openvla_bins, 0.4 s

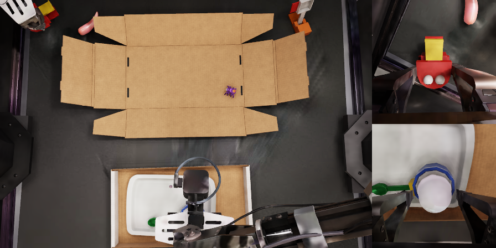R 16 215 643, -1 11 99, 100 -1 1, 57. L -363 -258 691, 0 13 99, 54 84 -11, 50. Camera 717, 0 -12 -99

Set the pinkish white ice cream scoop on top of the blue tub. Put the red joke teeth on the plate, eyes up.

128 127 117 128 128 128 216 131 128 88 129 130 137 26
